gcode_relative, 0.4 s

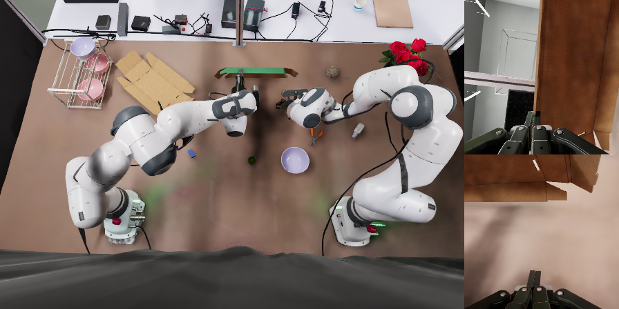R 565 -232 39, 69 19 -70, 19 -98 -8, 1. L 627 -5 196, 99 -6 -13, -13 -14 -98, 4. Camera -147 4 1219, 32 2 -95, 3 -100 -1

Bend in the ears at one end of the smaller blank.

T1 G91 G1 X-0.9 Y0.2 Z0.4 A-0.1 B0.1 C0.0 S1.6
T2 G91 G1 X-11.0 Y11.5 Z8.6 A-0.6 B14.0 C-2.0 S0.0
